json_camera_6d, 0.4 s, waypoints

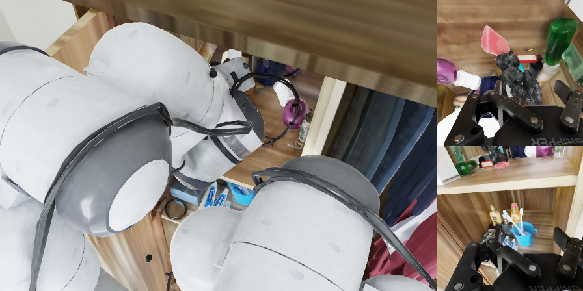R 70 181 975, 1 -62 79, 98 16 11, 88. L 0 -128 984, 12 -13 98, -94 -33 7, 88. Camera 835, 0 -57 -82
{"right": {"position": [0.070, 0.181, 0.975], "rotation": [0.195, -0.772, -0.605, 0.981, 0.158, 0.115], "gripper": 0.088}, "left": {"position": [0.000, -0.128, 0.984], "rotation": [-0.312, 0.937, 0.160, -0.943, -0.326, 0.067], "gripper": 0.088}}

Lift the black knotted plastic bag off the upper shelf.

{"right": {"position": [0.070, 0.181, 0.975], "rotation": [0.195, -0.772, -0.605, 0.981, 0.158, 0.115], "gripper": 0.088}, "left": {"position": [0.005, -0.130, 0.993], "rotation": [-0.318, 0.936, 0.153, -0.943, -0.329, 0.052], "gripper": 0.088}}
